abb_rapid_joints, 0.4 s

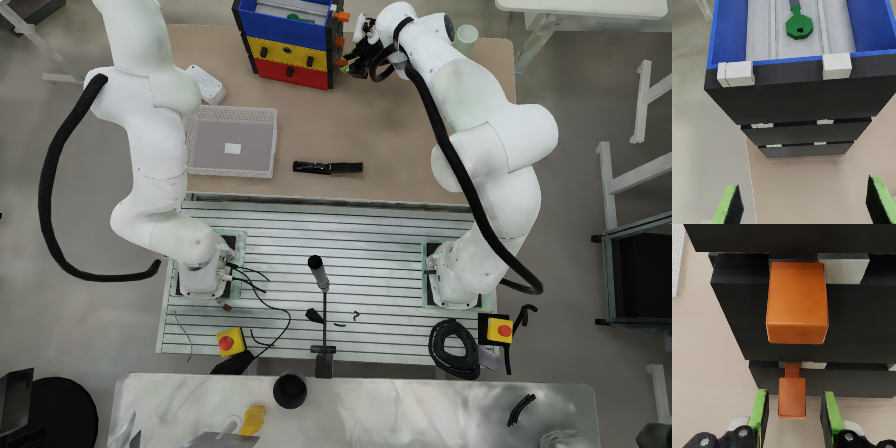R joints 58 17 -35 -117 80 133 -109, 565 -25 113, 14 76 -64, 98 -18 0, 37. L joints -18 40 50 -59 -68 68 117, 675 337 279, -11 -66 -74, -99 17 0, 82. Camera -173 -29 1164, 22 1 -98, 4 -100 0
T_ROB_R: MoveAbsJ [58.0,17.2,-34.7,-116.9,80.1,133.4,-109.3], vmax, fine, tool0;
T_ROB_R: g_MoveTo 37.1;
T_ROB_L: MoveAbsJ [-18.0,39.9,50.4,-59.4,-67.7,67.8,117.0], vmax, fine, tool0;
T_ROB_L: g_MoveTo 81.8;

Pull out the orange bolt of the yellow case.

T_ROB_R: MoveAbsJ [57.4,14.5,-35.5,-119.0,77.8,132.6,-109.7], vmax, fine, tool0;
T_ROB_R: g_MoveTo 40.1;
